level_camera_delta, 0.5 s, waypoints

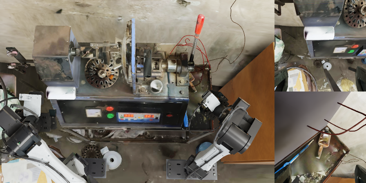R 315 1387 303, -39 63 67, 68 -29 67, 78. L -331 1068 188, 2 83 55, 100 -2 -2, 83. Camera 1342, 0 97 24, 100 0 0

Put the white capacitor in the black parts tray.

R330402447518472474499 L500500500500500500501
